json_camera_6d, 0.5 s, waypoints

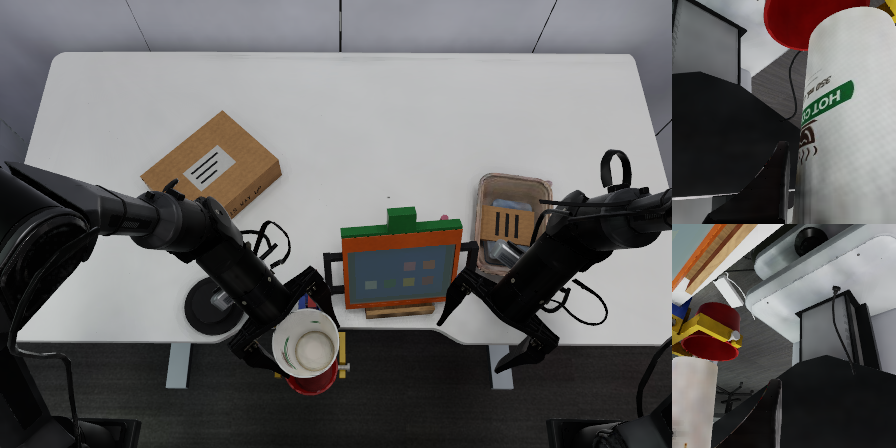R 189 158 710, -40 71 58, 77 61 -20, 90. L -39 160 702, 53 70 47, 71 -67 19, 83. Camera 857, -1 -39 -92
{"right": {"position": [0.189, 0.158, 0.710], "rotation": [0.498, -0.364, 0.787, 0.767, 0.608, -0.203], "gripper": 0.090}, "left": {"position": [-0.039, 0.160, 0.702], "rotation": [-0.452, -0.237, 0.860, 0.715, -0.673, 0.190], "gripper": 0.083}}

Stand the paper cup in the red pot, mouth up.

{"right": {"position": [0.189, 0.158, 0.710], "rotation": [0.498, -0.364, 0.787, 0.767, 0.608, -0.203], "gripper": 0.090}, "left": {"position": [-0.044, 0.174, 0.703], "rotation": [-0.485, -0.187, 0.854, 0.712, -0.652, 0.261], "gripper": 0.082}}
